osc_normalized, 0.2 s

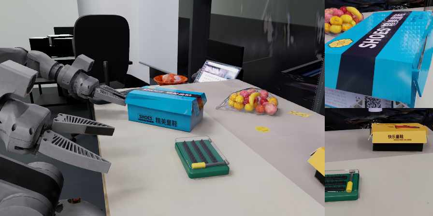R 335 -266 125, 93 -2 -38, -3 -100 -1, 119. L 368 188 59, 89 -25 -38, -27 -96 0, 24. Camera 372 -697 358, 14 93 -35, 99 -15 0

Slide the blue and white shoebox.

[0.000, 0.000, 0.000, 0.000, 0.000, 0.000, -0.99, 0.008, -0.033, 0.174, 0.026, 0.064, -0.187, 0.60]
